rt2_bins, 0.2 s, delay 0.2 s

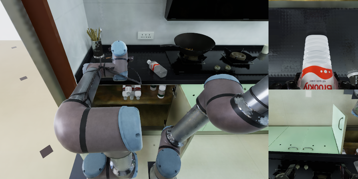R 146 -548 397, 49 -11 -87, 5 99 -10, 88. L 602 58 106, 76 0 -65, 0 100 0, 65. Camera -255 -2 583, 75 -2 -66, -2 -100 1

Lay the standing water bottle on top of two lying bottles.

0 128 128 128 128 128 128 0 110 128 149 128 128 128 23
